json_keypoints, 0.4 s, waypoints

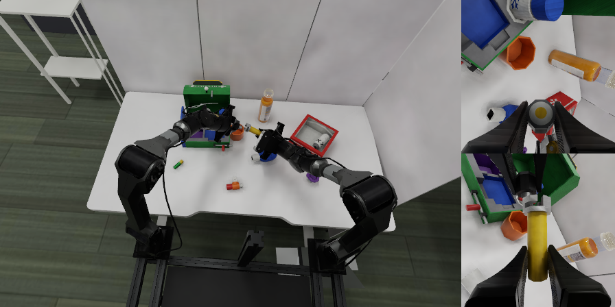R 391 -46 163, 69 55 -47, 70 -37 61, 21. L 422 57 164, 48 -51 -72, 68 -31 67, 27. Camera -136 40 961, 48 2 -88, 8 -100 2
{"right": {"points": [308.4, -112.3, 219.3, 376.9, -38.8, 150.6, 405.8, -53.9, 175.4]}, "left": {"points": [364.9, 118.2, 250.6, 437.7, 50.0, 180.0, 406.2, 64.5, 148.9]}}

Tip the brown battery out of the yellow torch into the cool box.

{"right": {"points": [318.5, -194.7, 225.5, 394.8, -161.8, 138.4, 408.1, -173.3, 148.0]}, "left": {"points": [300.0, 63.7, 185.3, 386.3, 16.9, 115.7, 380.8, 30.7, 102.3]}}
